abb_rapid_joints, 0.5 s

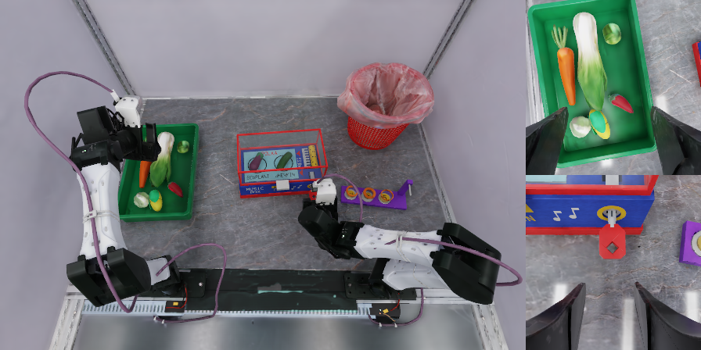R joints 61 70 23 2 48 34, 222 -129 68, 87 5 -48, 8 -100 3, 47. L joints 19 72 76 -46 19 17, 326 364 258, 76 -10 -65, -13 -99 0, 80. Camera -159 7 949, 49 3 -87, 1 -100 -3
T_ROB_R: MoveAbsJ [60.8,69.6,23.4,1.8,47.8,33.8], vmax, fine, tool0;
T_ROB_R: g_MoveTo 46.6;
T_ROB_L: MoveAbsJ [18.8,71.7,75.6,-46.5,18.6,17.2], vmax, fine, tool0;
T_ROB_L: g_MoveTo 80.5;

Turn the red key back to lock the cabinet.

T_ROB_R: MoveAbsJ [56.4,72.6,21.2,14.1,45.7,28.9], vmax, fine, tool0;
T_ROB_R: g_MoveTo 45.9;
T_ROB_L: g_MoveTo 80.6;
